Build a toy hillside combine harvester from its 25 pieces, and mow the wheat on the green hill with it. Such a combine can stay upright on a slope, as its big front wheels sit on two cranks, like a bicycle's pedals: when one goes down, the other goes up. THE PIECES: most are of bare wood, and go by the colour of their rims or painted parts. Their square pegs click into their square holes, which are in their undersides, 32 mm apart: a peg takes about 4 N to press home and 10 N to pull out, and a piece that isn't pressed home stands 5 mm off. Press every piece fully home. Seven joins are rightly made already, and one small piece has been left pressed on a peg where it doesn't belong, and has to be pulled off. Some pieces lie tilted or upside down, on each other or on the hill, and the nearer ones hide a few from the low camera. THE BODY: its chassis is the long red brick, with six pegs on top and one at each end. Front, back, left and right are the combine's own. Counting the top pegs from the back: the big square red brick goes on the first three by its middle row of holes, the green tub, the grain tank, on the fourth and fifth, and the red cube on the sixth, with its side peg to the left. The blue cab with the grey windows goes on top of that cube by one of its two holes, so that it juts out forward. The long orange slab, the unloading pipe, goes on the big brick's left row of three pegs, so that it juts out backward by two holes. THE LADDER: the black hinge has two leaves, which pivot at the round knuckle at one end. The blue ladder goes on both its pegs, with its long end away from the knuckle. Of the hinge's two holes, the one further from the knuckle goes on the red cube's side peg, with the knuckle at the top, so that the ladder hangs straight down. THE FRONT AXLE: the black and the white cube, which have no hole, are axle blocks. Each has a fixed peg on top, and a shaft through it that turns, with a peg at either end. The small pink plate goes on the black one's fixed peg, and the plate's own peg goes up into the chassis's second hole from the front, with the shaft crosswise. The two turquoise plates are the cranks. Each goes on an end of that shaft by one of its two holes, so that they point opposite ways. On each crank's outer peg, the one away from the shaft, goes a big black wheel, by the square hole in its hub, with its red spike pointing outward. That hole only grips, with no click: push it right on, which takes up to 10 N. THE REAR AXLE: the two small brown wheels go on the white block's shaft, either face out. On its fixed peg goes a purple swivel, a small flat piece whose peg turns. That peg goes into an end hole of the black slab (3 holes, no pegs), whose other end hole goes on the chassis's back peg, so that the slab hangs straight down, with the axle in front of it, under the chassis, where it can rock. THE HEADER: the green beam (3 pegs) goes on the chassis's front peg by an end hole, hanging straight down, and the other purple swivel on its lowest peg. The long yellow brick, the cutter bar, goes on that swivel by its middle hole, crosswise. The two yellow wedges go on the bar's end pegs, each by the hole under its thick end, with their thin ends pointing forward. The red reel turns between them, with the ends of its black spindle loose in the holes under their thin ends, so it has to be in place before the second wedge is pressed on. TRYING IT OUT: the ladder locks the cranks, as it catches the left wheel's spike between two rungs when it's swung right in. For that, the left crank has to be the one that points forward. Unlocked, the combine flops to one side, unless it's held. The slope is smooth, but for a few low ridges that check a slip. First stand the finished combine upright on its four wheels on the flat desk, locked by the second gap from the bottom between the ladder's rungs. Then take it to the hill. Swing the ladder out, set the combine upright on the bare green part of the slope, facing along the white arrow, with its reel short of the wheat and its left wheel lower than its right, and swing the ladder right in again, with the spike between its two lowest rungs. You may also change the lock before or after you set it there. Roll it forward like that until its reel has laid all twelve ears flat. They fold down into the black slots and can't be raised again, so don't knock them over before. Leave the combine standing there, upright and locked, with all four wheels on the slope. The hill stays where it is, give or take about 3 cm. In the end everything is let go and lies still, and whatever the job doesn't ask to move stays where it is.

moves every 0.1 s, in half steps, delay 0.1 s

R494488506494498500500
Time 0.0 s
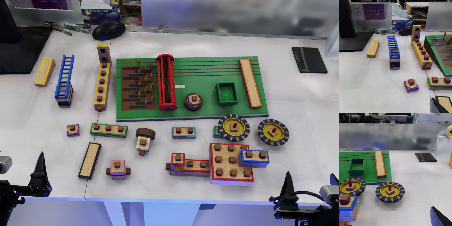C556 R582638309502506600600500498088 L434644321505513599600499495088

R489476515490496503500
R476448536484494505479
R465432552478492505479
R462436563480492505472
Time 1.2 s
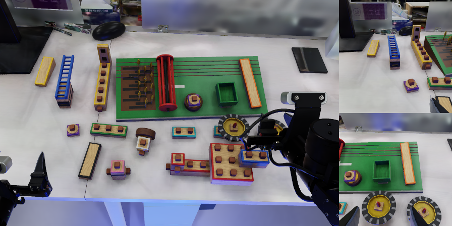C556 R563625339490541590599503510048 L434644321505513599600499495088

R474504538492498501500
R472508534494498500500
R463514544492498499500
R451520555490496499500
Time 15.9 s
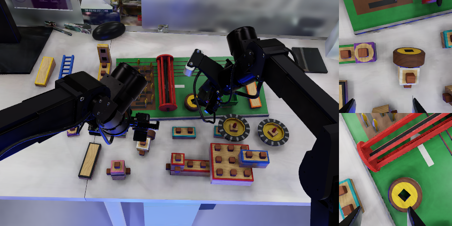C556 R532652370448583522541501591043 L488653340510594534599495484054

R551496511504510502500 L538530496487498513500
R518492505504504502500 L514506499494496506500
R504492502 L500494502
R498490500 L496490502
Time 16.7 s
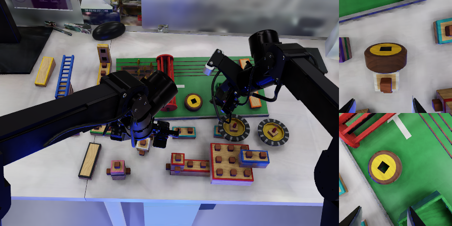C556 R541652372450582526547500588043 L495659338504597525599500485054

R498498500 L498494502
L498496502
hold
hold
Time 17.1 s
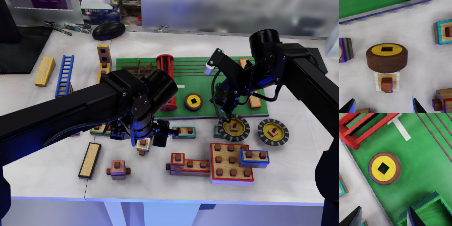C556 R541652372450582527547500588043 L495658339503597525599500485054

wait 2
L502508502
L502518504
L504530508502500500500
L502538508
L502538508
L502524506
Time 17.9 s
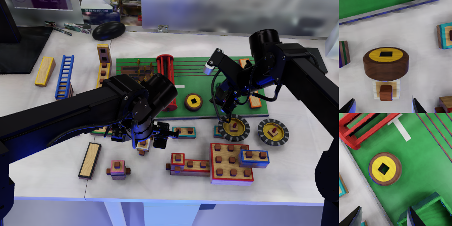C556 R541652372450582527547500588043 L495663340504596526599500486054

L502520504
L502522504
L502526502
L502524502500502500500
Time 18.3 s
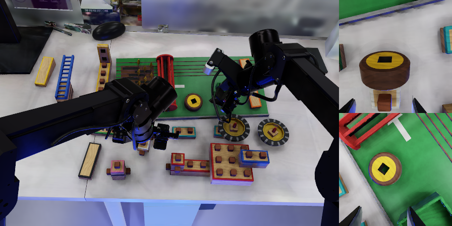C556 R541652372450582527547500588043 L495665341504596526599500486054

L500518502
L500518502
L502520502
L502518500
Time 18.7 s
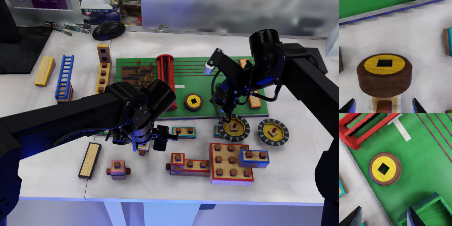C556 R541652372450582527547500588043 L495667341504596527599500486054

L502512500
L502508500500502500460
L502508500500502500460
L500508498498502500460
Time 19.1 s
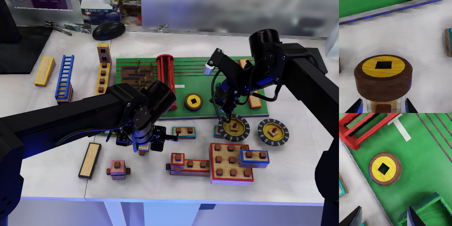C556 R541652372450582527547500588043 L496668341504596527599500486035

L500508498498502500470
L500508498498502500470
L500508498498500500470
L500506498
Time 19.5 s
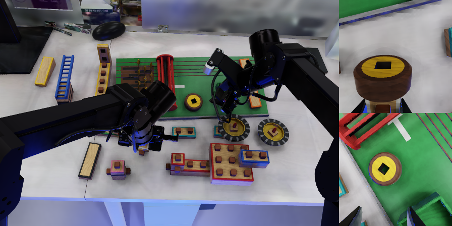C556 R541652372450582527547500588043 L496668341504596527599500485030

L500506498
L500506498
L500506498
L500506500
L500506500
L500506500
L500504500
R488504503502506494505 L500492498
R478510505501512486505 L498482498
R459518511504524474524 L493450488
R451522513506534466521 L489418483
R457518515508534469516 L480392471
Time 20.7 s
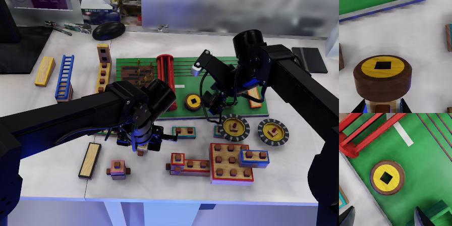C556 R534653372460586532553493585062 L495665340503597525599500485030

R473514514506530476506 L472386462
R499512514503520486500 L471412460
R509508511501512492500 L478436469
R510508505500506496500 L487466483
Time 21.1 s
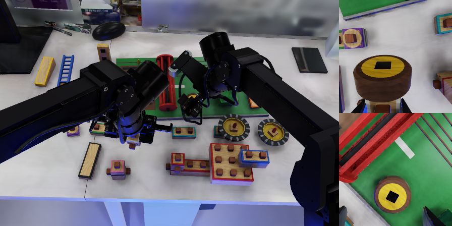C556 R527654373475589539562483577073 L490648335504597526599500485030

R510508503 L496480492
R508508503 L500486498
R508508503 L500486498
R506508504 L500486498
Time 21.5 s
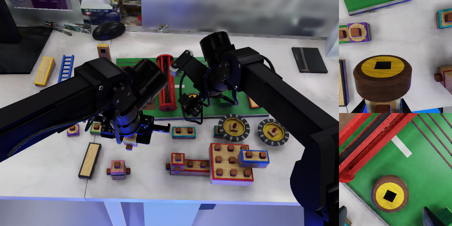C556 R528655373476589540562483576073 L489647333504597525599500485030

R504504502 L500486498
L500488500
L500492500
L498496500
